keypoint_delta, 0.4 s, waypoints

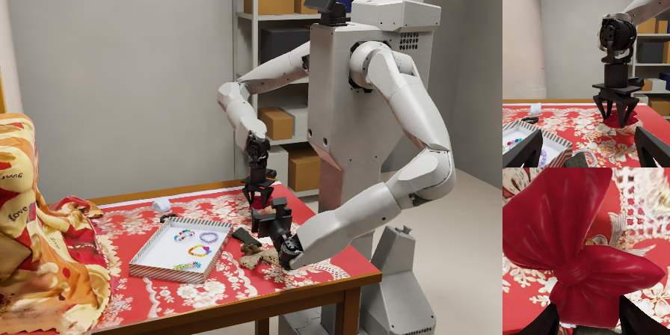R 24 796 1799, 0 100 0, 87 0 -50, 48. L 41 701 1549, -33 -25 91, 94 0 34, 75. Camera 875, 0 34 94, 100 0 0

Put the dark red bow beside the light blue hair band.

R355500560544499488452500515 L500500500504500502496500498
